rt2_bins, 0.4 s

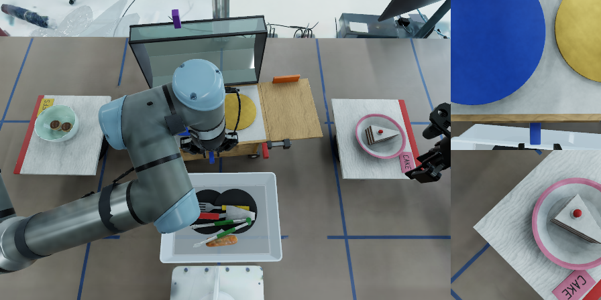R 344 -516 212, 0 0 -100, 68 -73 0, 56. L 402 6 196, 0 0 -100, 7 -100 0, 32. Camera 177 -26 811, 35 -1 -94, -2 -100 0

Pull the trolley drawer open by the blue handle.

0 128 128 128 128 128 128 91 128 128 113 128 128 128 151
